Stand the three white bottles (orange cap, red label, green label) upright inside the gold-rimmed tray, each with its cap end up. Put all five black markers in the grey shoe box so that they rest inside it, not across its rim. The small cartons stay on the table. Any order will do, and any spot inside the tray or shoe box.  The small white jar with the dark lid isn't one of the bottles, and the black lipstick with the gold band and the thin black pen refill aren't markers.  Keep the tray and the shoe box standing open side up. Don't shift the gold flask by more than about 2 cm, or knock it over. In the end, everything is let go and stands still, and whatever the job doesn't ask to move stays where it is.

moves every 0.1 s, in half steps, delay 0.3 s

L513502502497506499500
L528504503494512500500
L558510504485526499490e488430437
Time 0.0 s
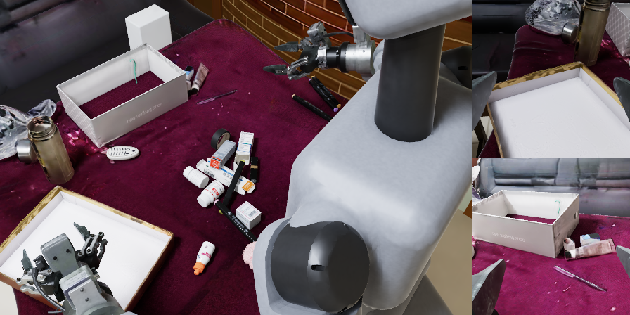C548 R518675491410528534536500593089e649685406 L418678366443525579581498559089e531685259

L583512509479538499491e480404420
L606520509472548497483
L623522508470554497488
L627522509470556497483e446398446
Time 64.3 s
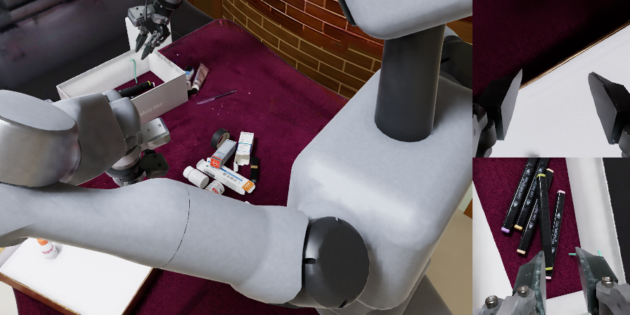C548 R436690515453588502441467574027e551593478 L448704400503597522550518415053e448577312

L586502539525474448500
L589502534523478448500
L568504522515484461500
L544504513509490476500
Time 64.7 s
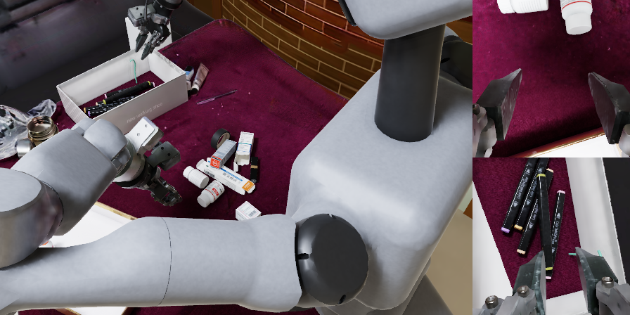C548 R436690515453588502441467574027e551593478 L467704409532584544570510430053e442591302

L522498510507496489500e494526489
L509500501e497516492
hold
hold
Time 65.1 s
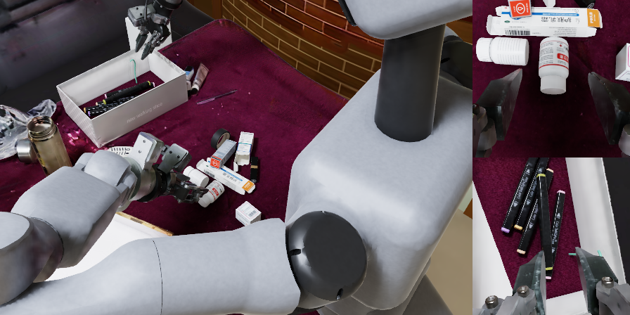C548 R436690515453588502441467574027e551593478 L479704413546569556578499438053e440600298

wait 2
L504508505
L508518510
L517540520
L520554529
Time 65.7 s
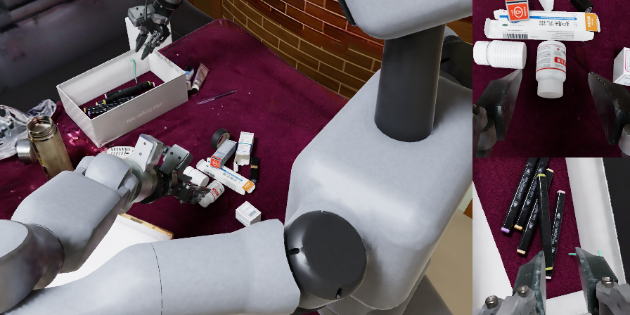C548 R436690515453588502441467574027e551593478 L480704414546568557578499438053e439602297

L525564530497500499495
L520566529498500501495
L515556520
L508544512
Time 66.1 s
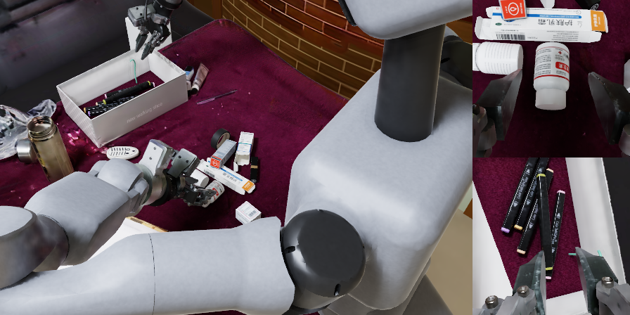C548 R436690515453588502441467574027e551593478 L483713418546568557578499438053e437605305

L502526506
L499516503
L498508501500500500460
L498504501500500500460
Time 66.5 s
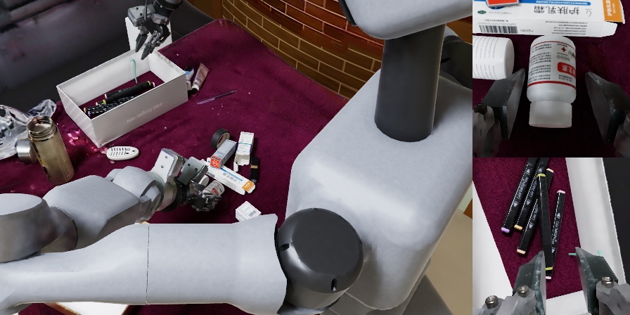C548 R436690515453588502441467574027e551593478 L486722421546569556578499438049e434610313

L498502501500500500461
L498502501500500500466
L498502501500500500466
L500502500500500500466
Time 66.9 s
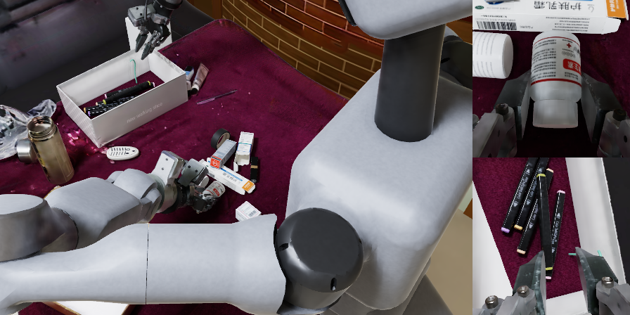C548 R436690515453588502441467574027e551593478 L486724422546569557579499438035e434611314

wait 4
L499490498
L499478498498502501490
L500446500491500505490
L499420503489500510490
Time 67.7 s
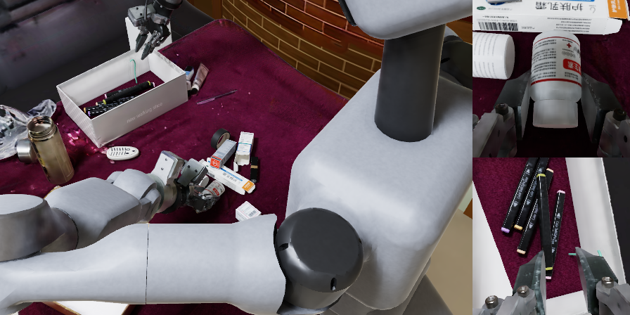C548 R436690515453588502441467574027e551593478 L486724422546568557579499438035e434611314

L505420509493502511490
L506442504492502509490
L507470502495502504490
L504484505
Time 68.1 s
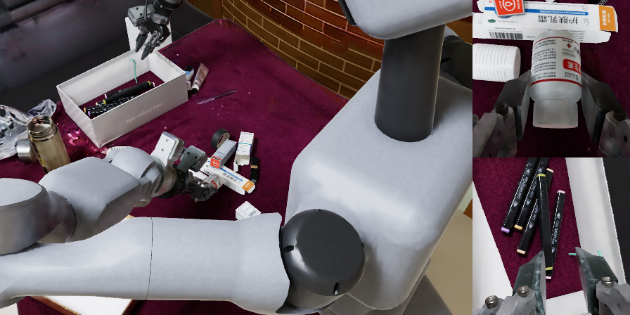C548 R436690515453588502441467574027e551593478 L485714421542574552579498439035e436604313

L504496501
hold
hold
hold
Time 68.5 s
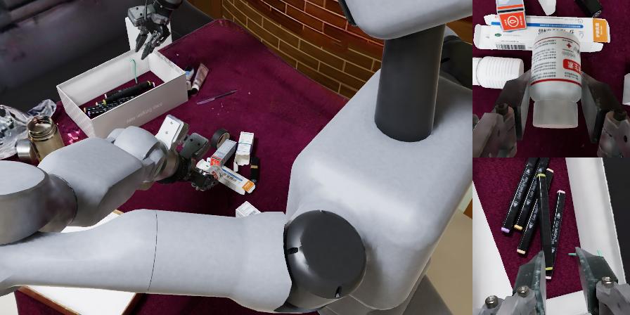C548 R436690515453588502441467574027e551593478 L486709421541577549578498438035e437598313

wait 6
L490496495498504507490
L480492490497508516490
L455484477495516531490
L438480466490522541490
L420476461489526550490
L413478459487528557490
L409484454485528557490
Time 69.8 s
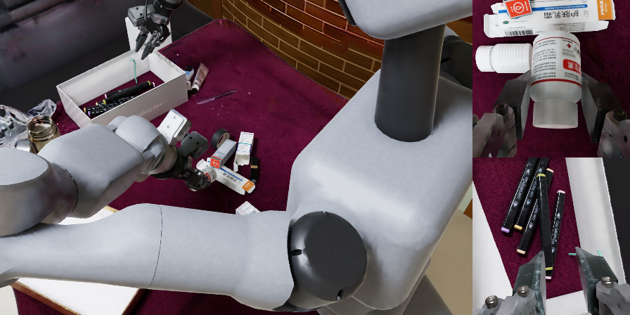C548 R436690515453588502441467574027e551593478 L479706418532584544572508431035e440592313

L413488453485530556490
L410494450483530556490
L409496448482530554490
L409502448480530553490
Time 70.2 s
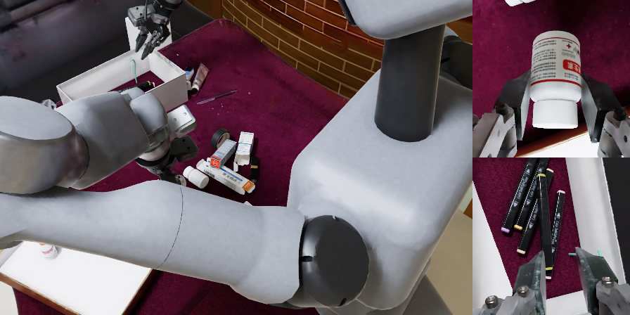C548 R436690515453588502441467574027e551593478 L460702410504595532549526417035e447578316

L409506446480530553490
L409512446477532552490
L409518441476532550490e535474575
L413530447476534548490e522494585
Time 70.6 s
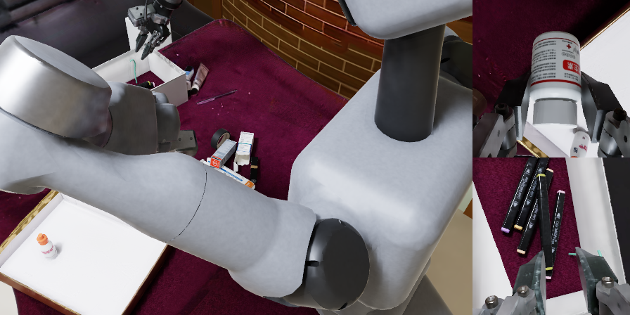C548 R436690515453588502441467574027e551593478 L438700400467592522513528405035e456566324

L417542445473534545490
L438558453477528533490
L453564461483522525490e466562564
L471558476490512514490e459562530
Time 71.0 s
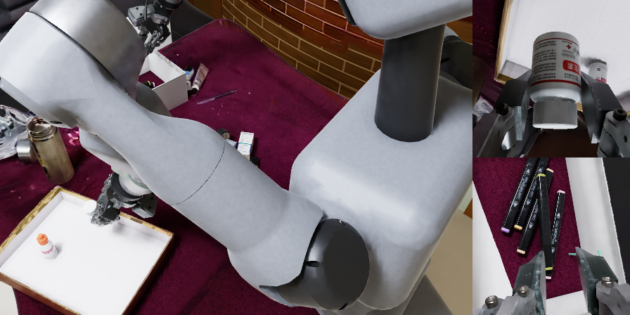C548 R436690515453588502441467574027e551593478 L421703393444580520485514402035e460564337

L489554485493504504490
L492530496
L494516500e416578386
L494506502e418570380
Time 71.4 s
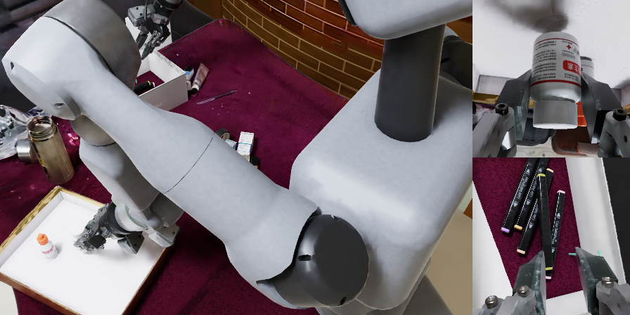C548 R436690515453588502441467574027e551593478 L414713387435574520470500405035e455574347

L499506496504494501490e452548425
hold
hold
hold
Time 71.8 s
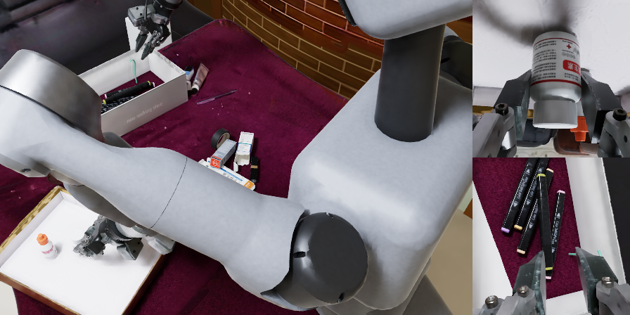C548 R436690515453588502441467574027e551593478 L413716386434573520469499405035e445583337

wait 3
L497500499500500500526
L498500501500500500526
L498500501500500500523
L500500500500500500509
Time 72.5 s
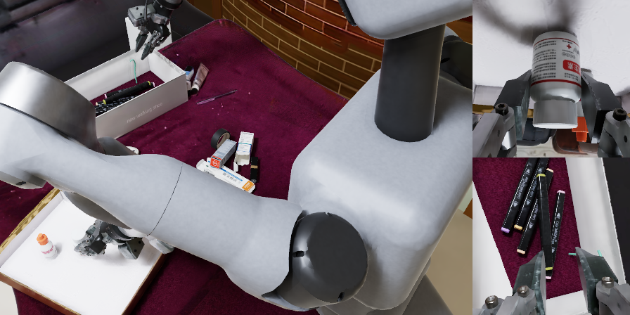C548 R436690515453588502441467574027e551593478 L413716387434573520470499405036e444584335

hold
hold
hold
hold
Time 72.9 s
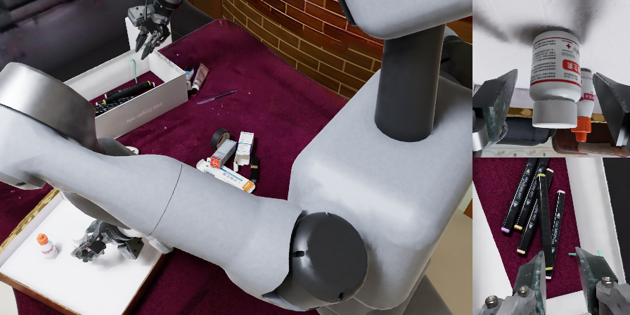C548 R436690515453588502441467574027e551593478 L413716387434573520470499405060e444584335

L506484498
L513470496
L527440491
L539422489e522452432
L534430493e515466432
L527452498
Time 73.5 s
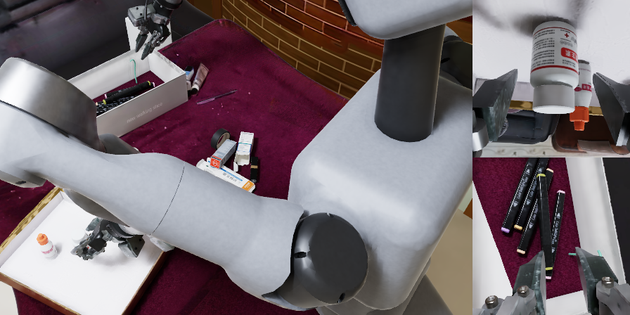C548 R436690515453588502441467574027e551593478 L415712386434573520470499405060e445581332

L515474499
L506490500
hold
hold
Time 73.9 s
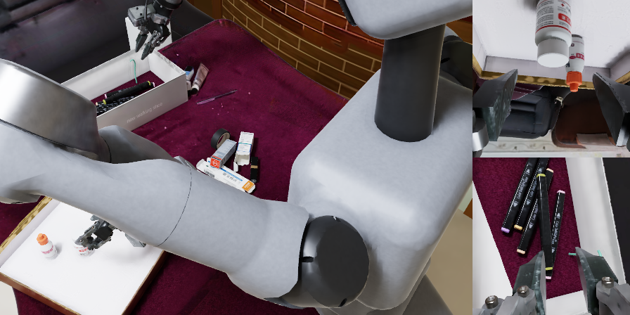C548 R436690515453588502441467574027e551593478 L420701384434572520470499405060e449575323

hold
L504500507498510501500
L508500512497520503500
L518500522494538506500
L527504531488554508500e508490485
L529504530486560509500e508490479
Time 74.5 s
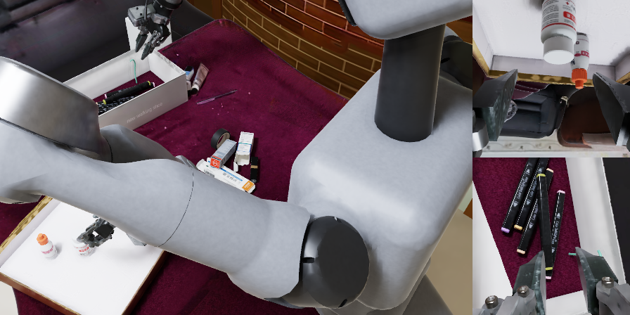C548 R436690515453588502441467574027e551593478 L421700386435572523465499406060e450573322

L529504530488558508500
L527502531486560509500
L526502534484562509500
L519498532485560511500e522474503
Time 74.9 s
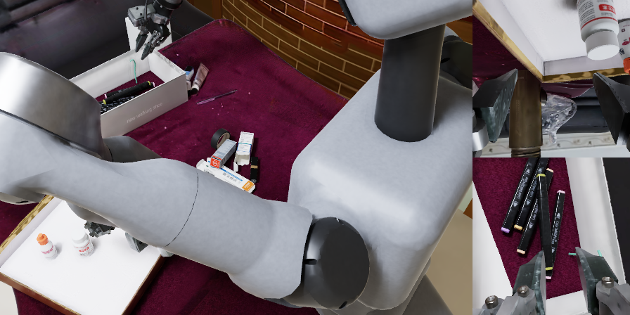C548 R436690515453588502441467574027e551593478 L427700394444571543432490427060e452570321

L517498532487560511500e519478506
L518500534487560511496
L514500535487560513500
L516498537487560511500
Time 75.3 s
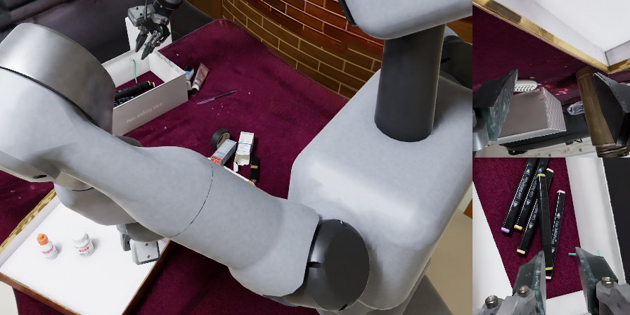C548 R436690515453588502441467574027e551593478 L436701404467574558406479473060e457564323

L514498535485560511500
L513496538485562513500
L515496539487562513500e500504525
L518498542487562513500e492510521
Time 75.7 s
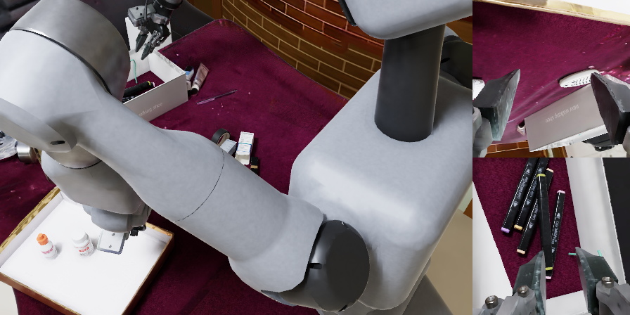C548 R436690515453588502441467574027e551593478 L442701411486578561405473513056e460561327

L518498542487560513500
L519496544487562513500
L521498544487562513500e489520537
L519498546487562513495e481528532
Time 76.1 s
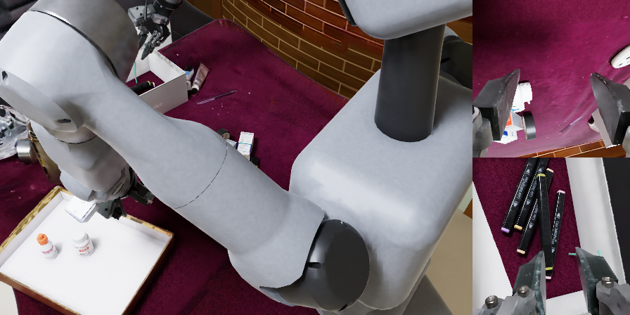C548 R436690515453588502441467574027e551593478 L450702419509585553427470561056e461562335

L523496549487562513495
L523496549488562514495
L524498547488562514500e492532551
L523500545488562514500e483540544
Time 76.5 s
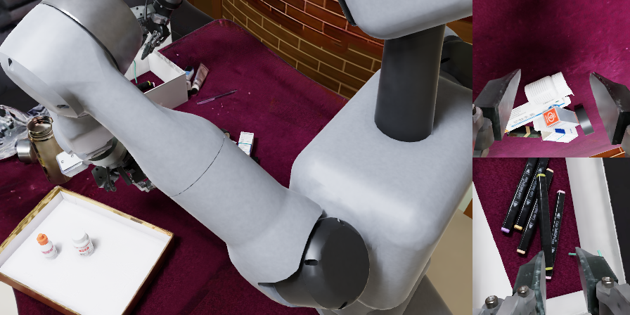C548 R436690515453588502441467574027e551593478 L456702425522591535465474590053e460566343

L528498552489562512500
L527500550488562514500
L524500549489562516500e509538565
L524500547489560516500e491550549
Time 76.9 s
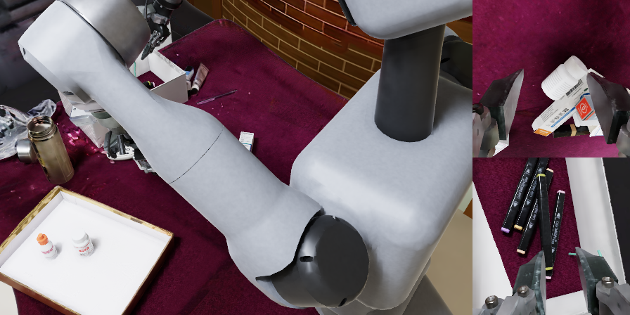C548 R436690515453588502441467574027e551593478 L462703431525595517505481598051e460571353

L531500551490558514500
L528502541493542511500
L523502530497526505500e477552514
L509500514499514503500e482530504
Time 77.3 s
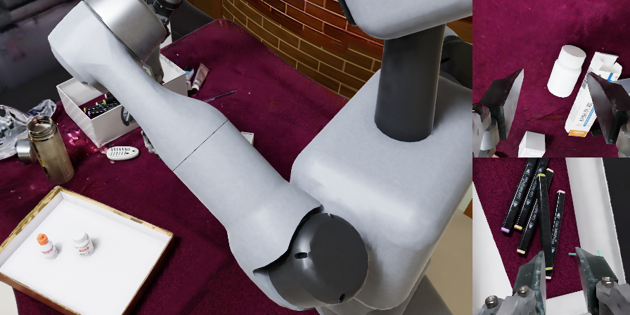C548 R436690515453588502441467574027e551593478 L467703437516599497549495587051e461578365

L507500508
L499498504
hold
hold
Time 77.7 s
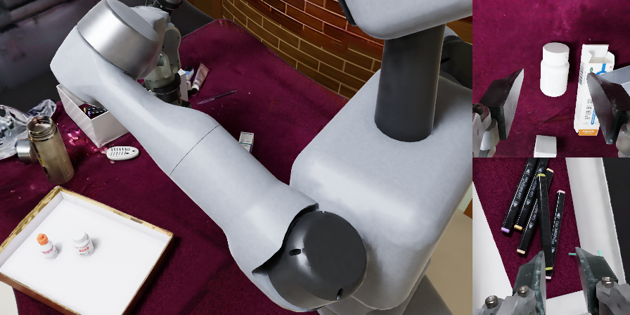C548 R436690515453588502441467574027e551593478 L470704441511599492563499577051e458586369

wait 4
L505510496496500495500
L510518491493500492500
L520540483487500485500e463576502
L528554476483500480500e444622495
L537566479489498478500
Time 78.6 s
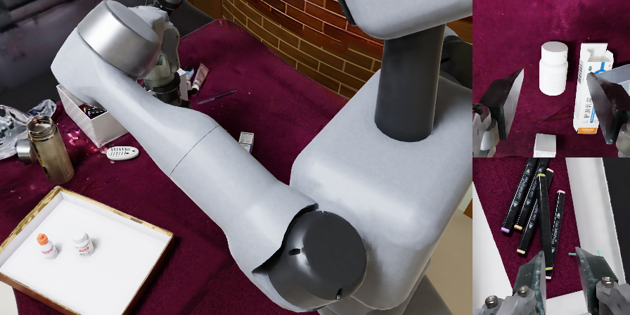C548 R436690515453588502441467574027e551593478 L471705440514598490563499577051e456592370

L534564482493498485500
L520552485496500493500
L511542490
L505526496
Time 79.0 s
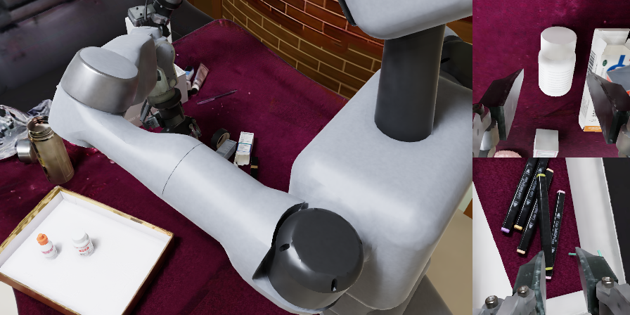C548 R436690515453588502441467574027e551593478 L476715436524595481563499577051e450606370

L501516497
L499508498500500500460e495514497
L499504498500500500460e494512496
L500500500500498500460
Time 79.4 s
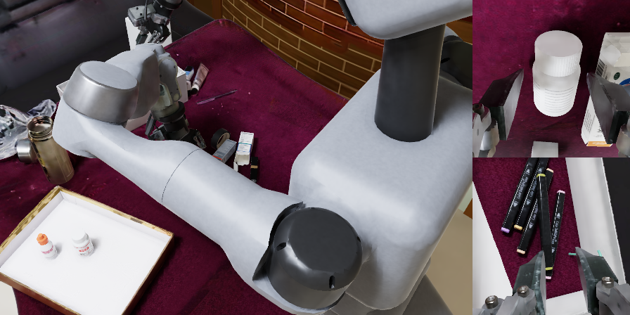C548 R436690515453588502441467574027e551593478 L479722435526594480564499577051e449611371

L498500501500498500469
L497500499500500500469
L499500498500500500469
hold
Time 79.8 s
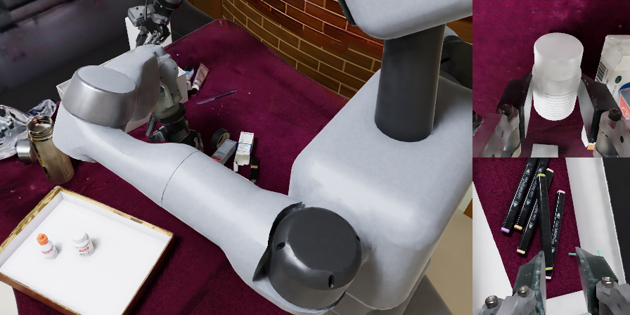C548 R436690515453588502441467574027e551593478 L479722435526594480563499577032e449613370

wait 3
L497488499
L497476499501500502490
L499446503507500508490
L501424502511500513490
L501430502511502513490
L502450499509502510490
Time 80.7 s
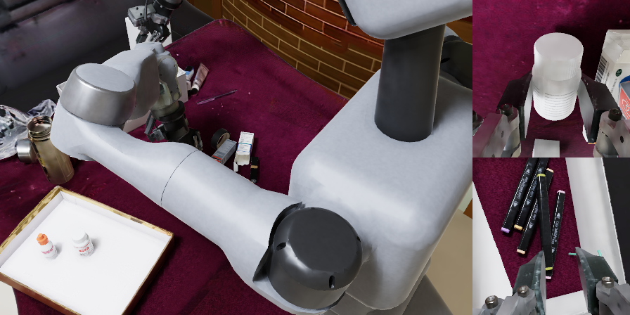C548 R436690515453588502441467574027e551593478 L478718434524595481563499578032e449609368

L503476497504500505490
L502490499
hold
hold
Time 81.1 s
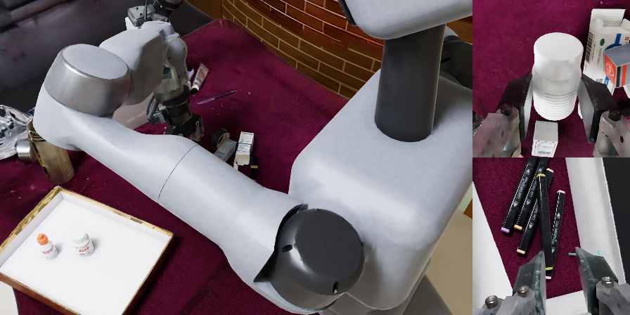C548 R436690515453588502441467574027e551593478 L478708435517598487563499578032e448600364

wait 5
L497500497499492496490
L496500493498484494490
L487498485496466487490
L485496480492452482490
L475496477491444480490
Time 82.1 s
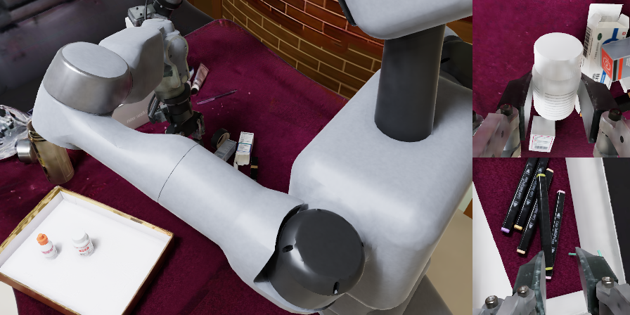C548 R436690515453588502441467574027e551593478 L479707434519597487560499580032e448600363

L478496478490442476490
L477494476487440475490
L478496478488440477490e480502446
L480494477488442477490e483494442
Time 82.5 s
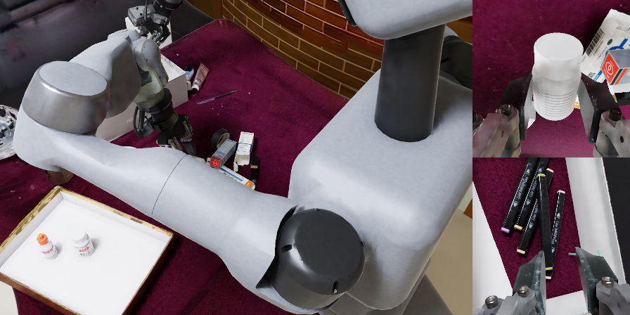C548 R436690515453588502441467574027e551593478 L477705432536593491529497596032e443602355

L478494471486442475490
L479494473487442473490
L481494475487442473490
L483494474484444471490e489504434
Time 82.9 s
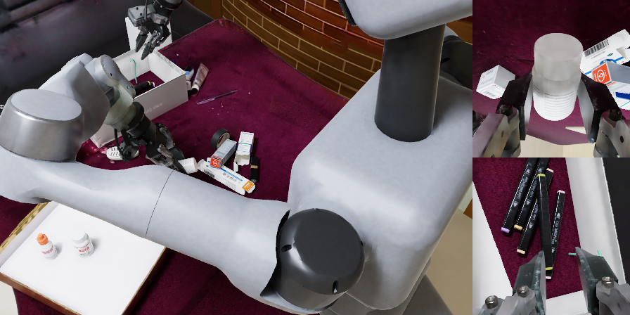C548 R436690515453588502441467574027e551593478 L473703429554584503486505599032e439603343

L486494475484446471490e493500435
L481496473482444472490
L482494472484444471490
L485496473484446470490
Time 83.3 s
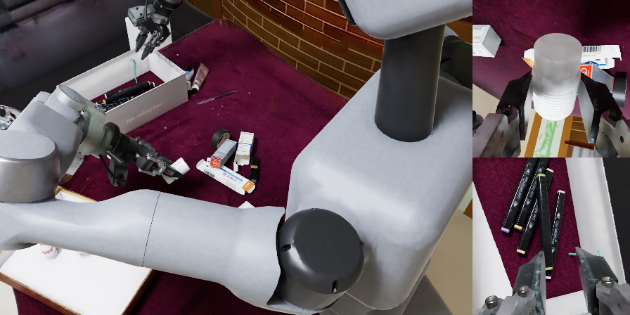C548 R436690515453588502441467574027e551593478 L468701425566573521450521584032e435606329

L487496473483448468490
L487496473483448468490
L485496473483446468490
L489496472482448466490
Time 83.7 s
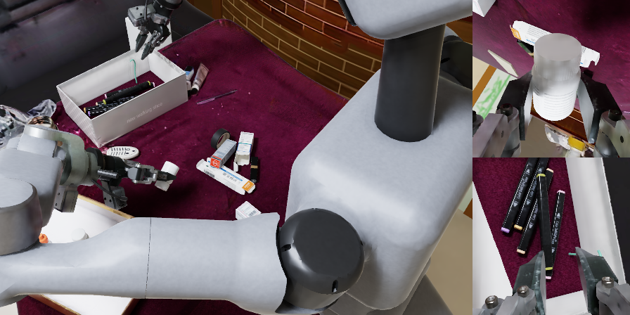C548 R436690515453588502441467574027e551593478 L462699421567560543427546550032e435609311

L489496472482450466490e520506426
L489496474484450463490e523504429
L487496473484450463490
L486498471482450464490
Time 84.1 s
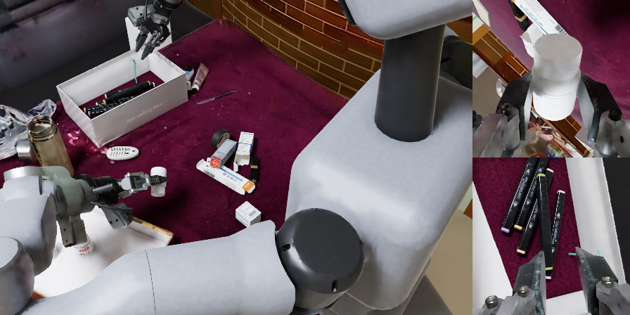C548 R436690515453588502441467574027e551593478 L457698416561552559427566518032e438612296

L489496472484452463490
L491494473485454461490
L489498472482454459490e534498444
L487498473484454459490e535496446
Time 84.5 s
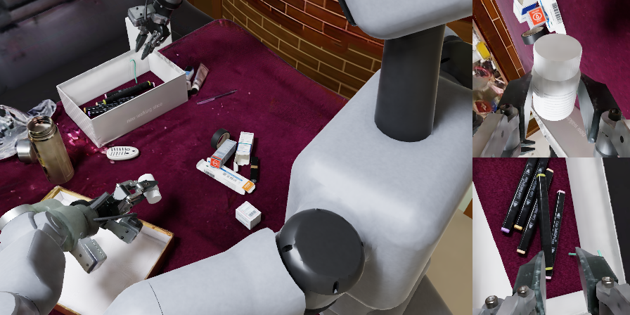C548 R436690515453588502441467574027e551593478 L452698411549546574447583484032e443613282

L488498470484454459490
L487502468486456456490
L488500470488458456490
L484504470488458456490
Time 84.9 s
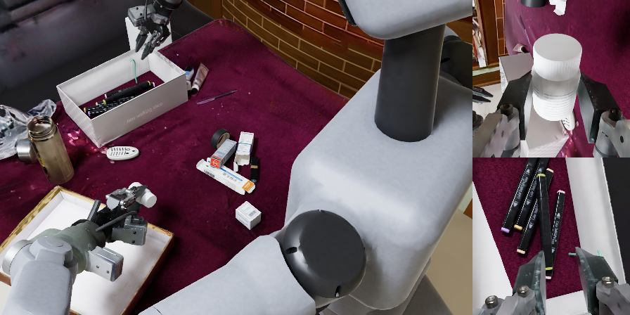C548 R436690515453588502441467574027e551593478 L448699404532543585490590458032e451615269

L486504471489458455490
L488506470491460453490
L489510472489462449490
L487516475491466448490
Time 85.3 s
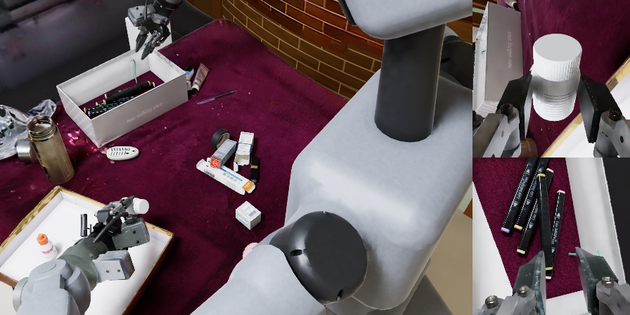C548 R436690515453588502441467574027e551593478 L445700398520542588528584453032e459619259

L489518478493468447490
L485528480492470444490
L484532482491474442490
L484538484491478442490
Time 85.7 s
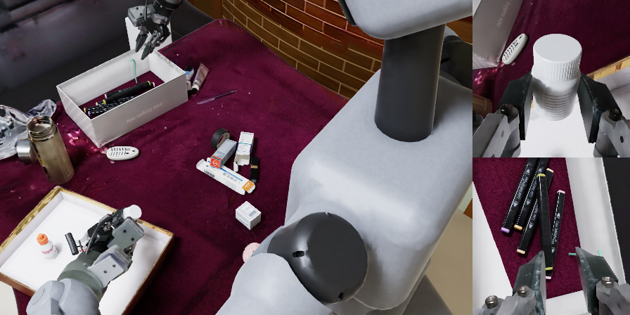C548 R436690515453588502441467574027e551593478 L443702392512542590568562462032e466623253

L486540488491478442490
L488548489492484450490
L491554490495488460490
L492556490496494476490
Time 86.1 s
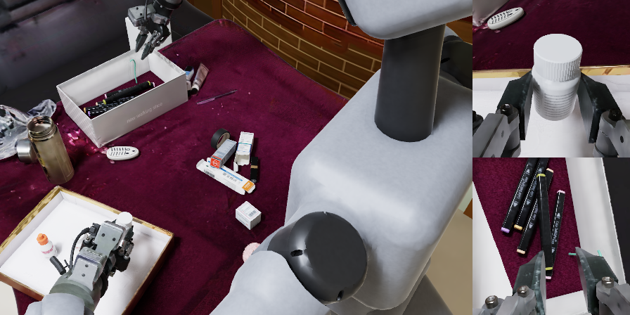C548 R436690515453588502441467574027e551593478 L442707390513540590594524475032e463621256

L497556491496498489490
L498536494
L499522496
L499508498
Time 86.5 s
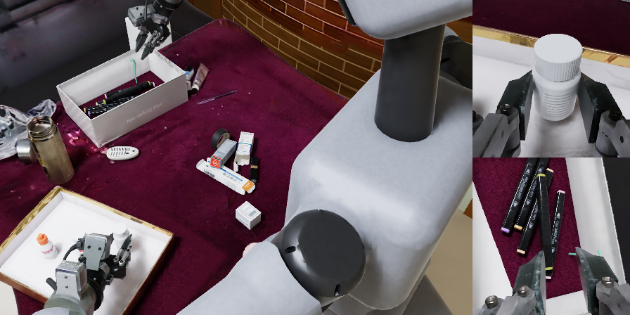C548 R436690515453588502441467574027e551593478 L441717389517538591598499482032e454618265

hold
hold
hold
L499500498498500501526
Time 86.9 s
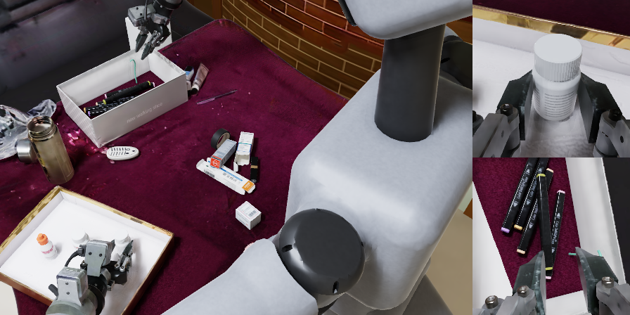C548 R436690515453588502441467574027e551593478 L441719389517539590598499482032e451618268

L499500498498500501526
L500500500500500500524
L503500501500500500510
hold
hold
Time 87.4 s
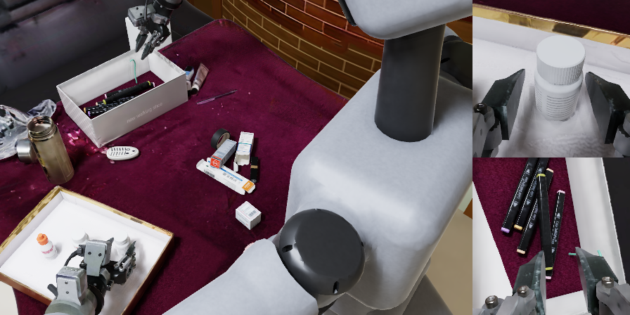C548 R436690515453588502441467574027e551593478 L441719389517540590598499482052e452618267

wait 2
L500488494
L498476486
L495448472
L494424464
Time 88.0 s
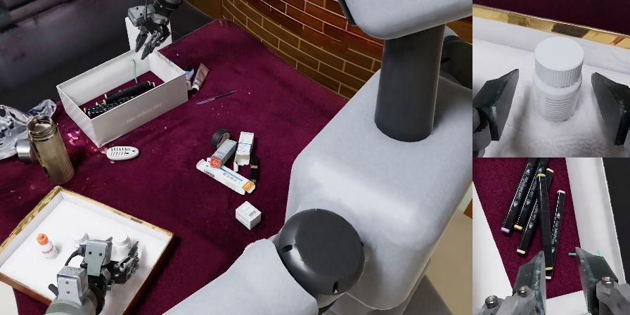C548 R436690515453588502441467574027e551593478 L441719388517540590598499482058e453618266

L488394456
L484376453
L481378460507498502500
L484392463505498503500
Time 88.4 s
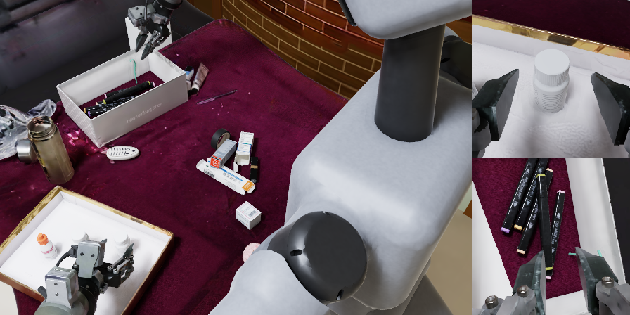C548 R436690515453588502441467574027e551593478 L441709381518542589598498481058e466624253

L489428472
L492454484
L497480492
L499492498
